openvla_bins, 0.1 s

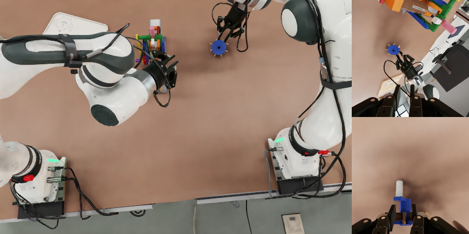R 224 -376 1223, -33 54 78, 91 39 12, 30. L -9 -189 856, 44 -54 72, -48 -82 -32, 19. Camera 1088, -1 -33 -94

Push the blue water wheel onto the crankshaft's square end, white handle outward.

128 128 128 128 128 128 83 127 128 128 128 128 128 55
